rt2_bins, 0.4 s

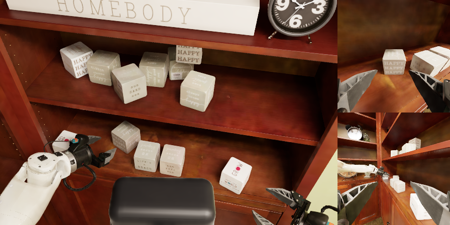R 279 -237 190, 58 81 9, 81 -58 0, 85. L 553 225 75, 73 -56 -38, -61 -79 0, 84. Camera -112 -11 889, 72 2 -70, 3 -100 0

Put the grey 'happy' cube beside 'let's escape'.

0 128 128 128 128 128 128 0 141 116 119 128 128 128 1
